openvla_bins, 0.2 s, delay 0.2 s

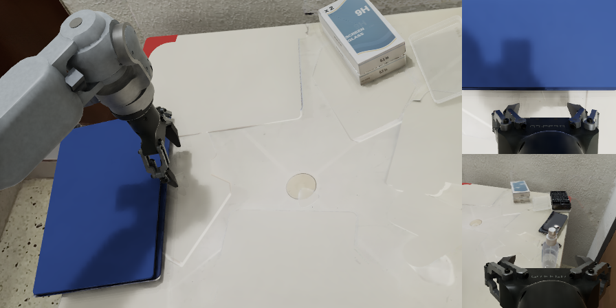R 374 133 664, 9 -35 93, 95 -25 -19, 102. L -96 19 1082, 30 55 78, 0 -82 58, 84. Camera 862, -28 -56 -78

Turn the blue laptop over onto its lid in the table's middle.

128 128 128 128 128 128 255 101 130 125 168 136 152 210
